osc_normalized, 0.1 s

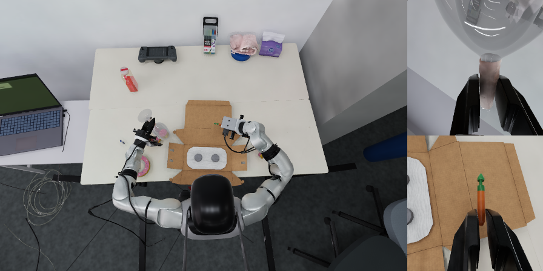R 353 -83 157, 37 59 -72, 93 -28 25, 7. L 389 239 170, 92 -39 1, 36 84 -40, 14. Camera 34 27 1016, 31 -1 -95, -4 -100 0

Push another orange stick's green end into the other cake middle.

[0.000, 0.000, 0.000, 0.000, 0.000, 0.000, 1.00, 0.011, -0.044, -0.015, -0.105, 0.041, 0.009, 1.00]
